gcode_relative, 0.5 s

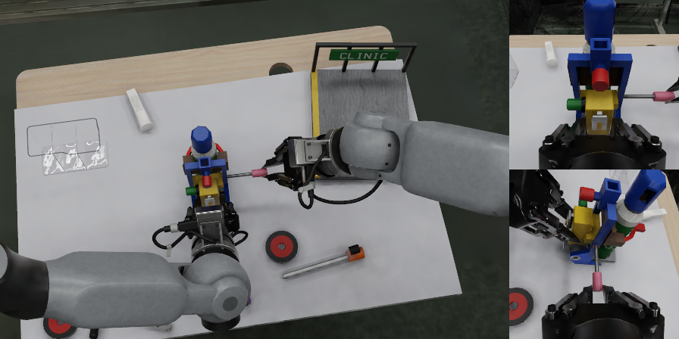R 535 -52 87, 23 49 -84, 97 -2 25, 14. L 508 53 68, 70 -1 -71, -2 -100 0, 33. Camera 107 29 1270, 35 -5 -94, -14 -99 0

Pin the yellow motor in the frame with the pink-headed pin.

T1 G91 G1 X0.2 Y13.0 Z-0.1 A0.0 B0.0 C0.0 S0.0
T2 G91 G1 X0.0 Y0.0 Z0.0 A0.0 B0.0 C0.0 S0.0
